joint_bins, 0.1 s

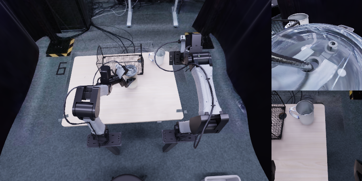R joints 0 76 89 -59 0 0, 347 -227 327, 70 0 -72, 1 -100 0, 97. L joints -8 95 40 30 49 21, 381 52 147, 49 -83 -27, -86 -50 -3, 87. Camera -196 25 949, 49 0 -87, -5 -100 -2

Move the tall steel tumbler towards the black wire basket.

128 128 128 128 128 128 255 128 128 128 129 128 128 209
